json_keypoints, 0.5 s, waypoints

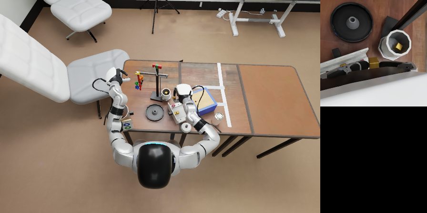R 426 -95 113, 12 47 -87, 98 7 18, 17, tips -19 120 167, -20 148 171, -20 111 95, -39 113 88, -57 125 83. L 495 195 228, 47 -61 -64, 81 58 5, 21, tips 5 118 168, 5 151 171, 13 112 98, 34 115 95, 53 125 92. Camera -173 -20 1067, 49 1 -87, 4 -100 0
{"right": {"points": [411.5, -151.9, 217.6, 407.9, -96.6, 109.6, 444.2, -93.9, 116.1], "thumb": [-19.1, 120.0, 167.0], "index": [-20.2, 147.7, 171.1], "middle": [-19.9, 111.3, 94.5], "ring": [-39.5, 113.5, 88.4], "little": [-57.4, 124.9, 83.5]}, "left": {"points": [438.1, 268.3, 304.1, 511.4, 207.1, 228.6, 478.2, 183.6, 226.5], "thumb": [5.3, 118.4, 168.3], "index": [5.0, 151.1, 170.8], "middle": [13.4, 112.2, 97.6], "ring": [33.7, 114.5, 94.8], "little": [53.0, 124.6, 92.0]}}

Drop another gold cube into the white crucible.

{"right": {"points": [434.7, -152.6, 214.1, 442.7, -74.5, 122.7, 462.4, -77.9, 123.8], "thumb": [-19.1, 119.9, 167.0], "index": [-20.3, 148.2, 171.3], "little": [-57.4, 125.0, 83.3]}, "left": {"points": [438.0, 268.3, 304.5, 513.3, 208.7, 229.0, 476.3, 182.4, 226.5], "thumb": [5.2, 119.7, 167.7], "index": [4.9, 149.9, 170.3]}}
